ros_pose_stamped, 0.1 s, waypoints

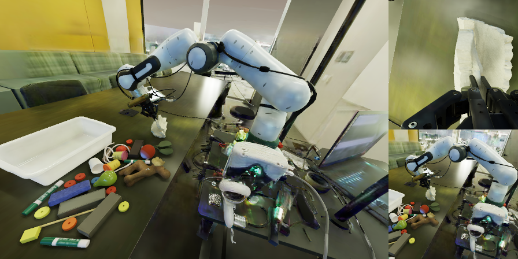R 615 -141 100, -52 -13 -85, 78 33 -53, 9. Camera 201 565 531, 16 -84 -52, -95 -27 15
pose: {position: {x: 0.6151, y: -0.1409, z: 0.1002}, orientation: {x: -0.541, y: -0.794, z: 0.207, w: 0.184}}
gripper: {position: 0.0088}

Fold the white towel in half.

pose: {position: {x: 0.6144, y: -0.1383, z: 0.0970}, orientation: {x: -0.543, y: -0.791, z: 0.216, w: 0.182}}
gripper: {position: 0.0000}
